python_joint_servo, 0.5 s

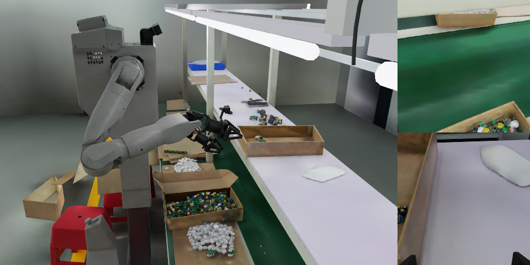R joints 32 -47 -21 136 -61 -30 -30, 477 -403 581, 94 -9 -32, -10 -100 1, 62. L joints -16 7 -24 -114 12 32 -4, 476 -17 343, 79 -41 -44, -38 -91 17, 89. Camera 99 -1805 1115, 13 93 -34, 99 -14 0
right.servo_j([0.559, -0.823, -0.373, 2.375, -1.073, -0.520, -0.529])
right.gripper.move(0.062)
left.servo_j([-0.280, 0.130, -0.419, -1.987, 0.202, 0.562, -0.074])
left.gripper.move(0.089)

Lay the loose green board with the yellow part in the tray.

right.gripper.move(0.063)
left.servo_j([-0.084, 0.186, -0.764, -1.823, 0.289, 0.652, -0.122])
